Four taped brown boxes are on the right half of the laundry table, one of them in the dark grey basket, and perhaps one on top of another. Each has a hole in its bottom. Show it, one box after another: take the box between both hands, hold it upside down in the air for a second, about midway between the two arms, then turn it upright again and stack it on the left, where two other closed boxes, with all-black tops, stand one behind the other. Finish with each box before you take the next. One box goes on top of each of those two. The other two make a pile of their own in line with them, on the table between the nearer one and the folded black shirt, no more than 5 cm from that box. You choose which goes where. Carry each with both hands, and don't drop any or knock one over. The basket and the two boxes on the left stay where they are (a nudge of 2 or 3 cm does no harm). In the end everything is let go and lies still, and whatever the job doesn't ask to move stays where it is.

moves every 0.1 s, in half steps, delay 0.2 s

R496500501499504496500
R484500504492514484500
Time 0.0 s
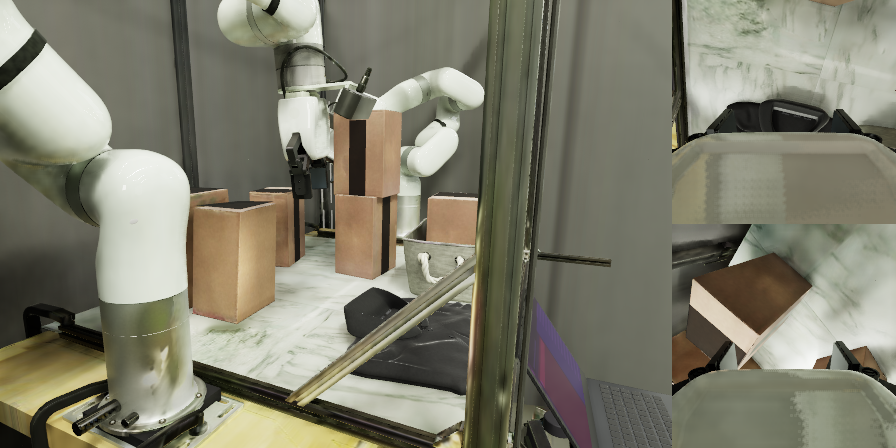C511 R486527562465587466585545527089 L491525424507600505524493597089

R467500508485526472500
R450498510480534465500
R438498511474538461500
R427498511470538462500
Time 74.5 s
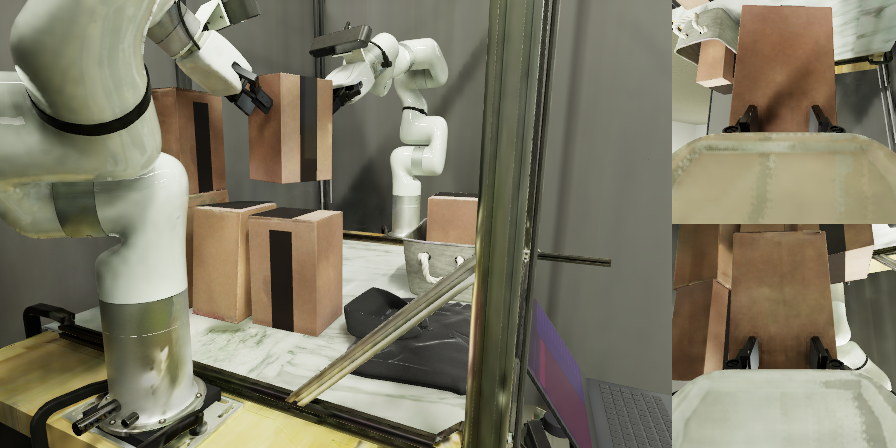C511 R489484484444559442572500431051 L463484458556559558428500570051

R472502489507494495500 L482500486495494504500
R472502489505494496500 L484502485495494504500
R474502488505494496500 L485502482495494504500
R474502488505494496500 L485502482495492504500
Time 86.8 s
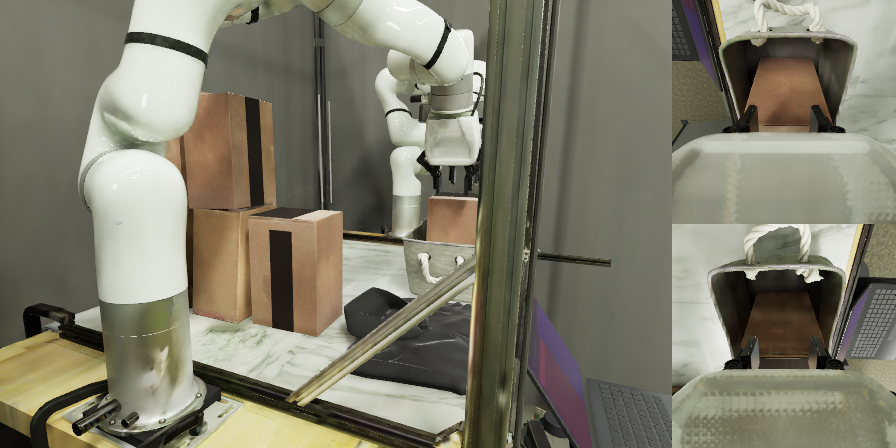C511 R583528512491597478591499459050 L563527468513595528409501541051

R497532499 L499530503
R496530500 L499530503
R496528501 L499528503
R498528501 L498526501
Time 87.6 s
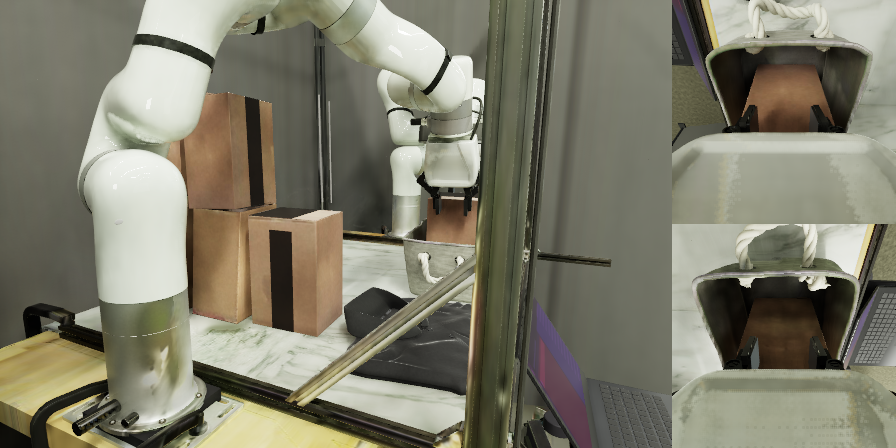C511 R582539511491597478591500459050 L563538469513595528409501541051

R498518501 L499516503
R498516501 L498516501
R498514501 L498514501
R498512501 L498512501
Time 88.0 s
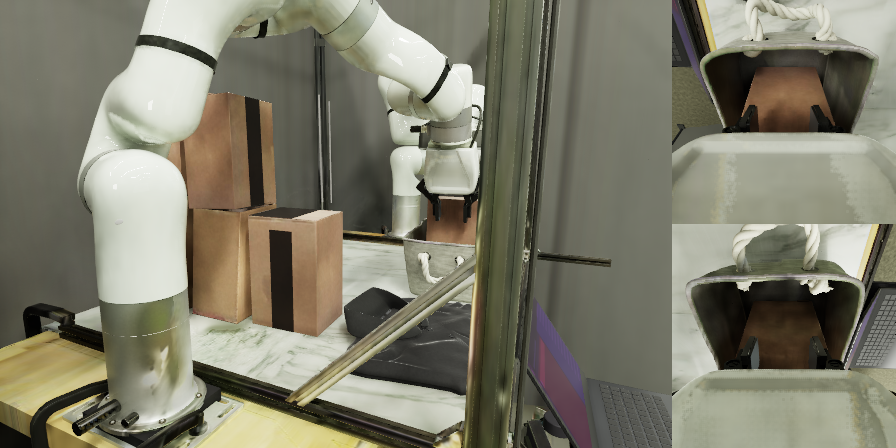C511 R582542511491597478591500459050 L563542469513595528409501541051

R498512501 L501512502
R498512501 L501512502
R498512501 L499510503
R497510499 L499508503
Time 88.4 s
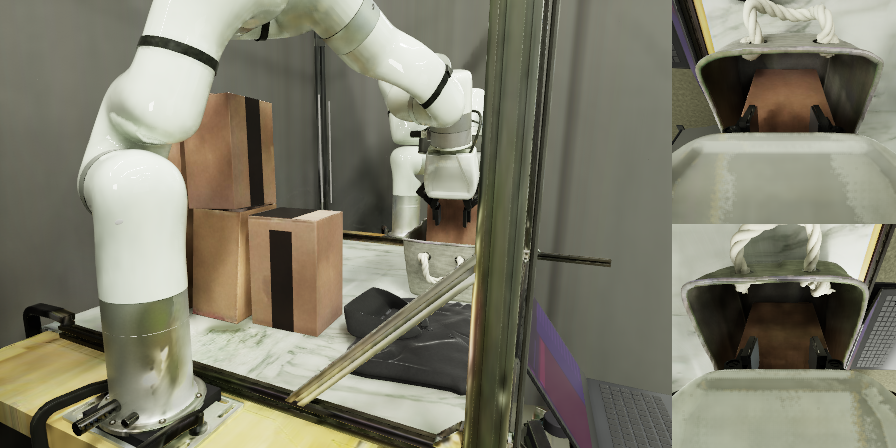C511 R582544511491597478591500459050 L563544469513595528409501541051

R497506499 L498506501
R497506499 L499506503
R499506498 L501506504
R497506499 L501506504
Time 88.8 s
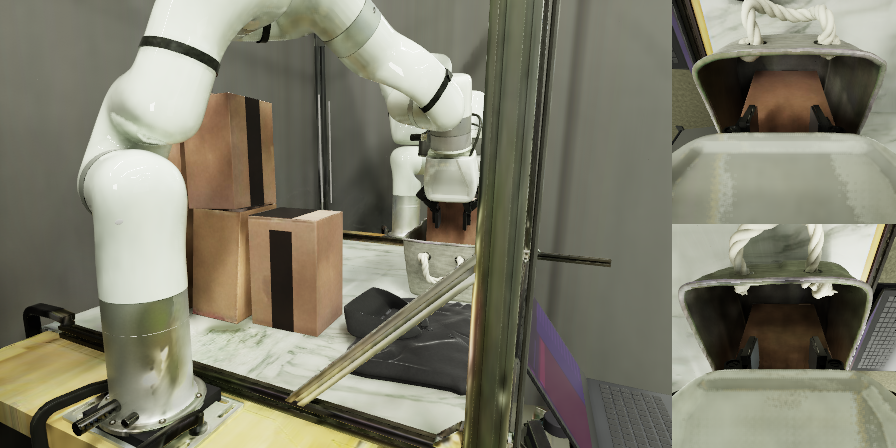C511 R582546510491597478591500459050 L563545469513595528409500541051

R497504497 L501502504
R497502497 L502500506
R499500496 L500498506
R497498493 L500498506
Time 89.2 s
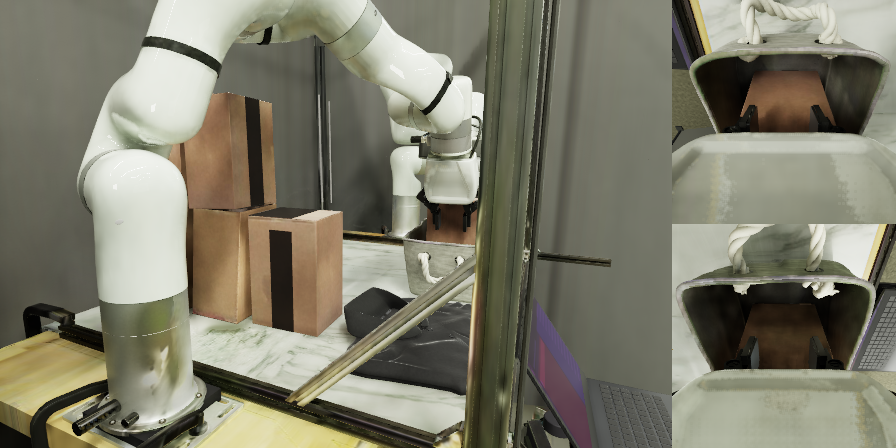C511 R582547510490597478591500459050 L564546470513595528409500541051

R497496493 L503496507
R497496493 L503496507
R497496493 L503494507
R497496497 L502496506
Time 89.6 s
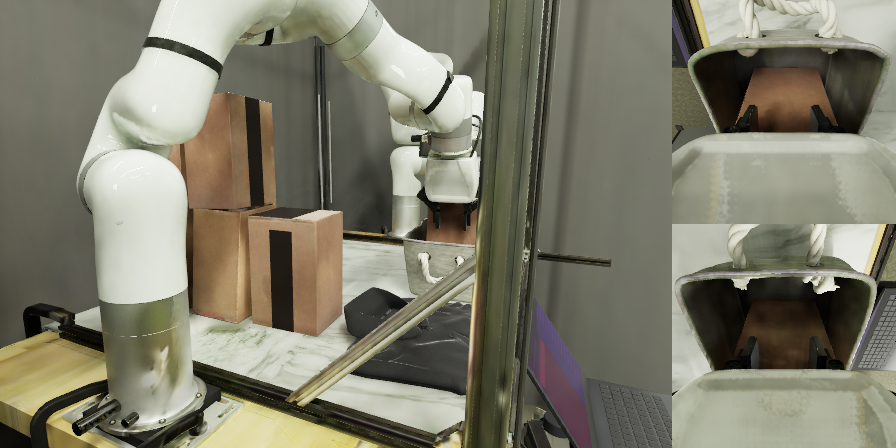C511 R581546509490597478591500460050 L564546471513595528409500541051

R499498498 L501498504
hold
hold
hold
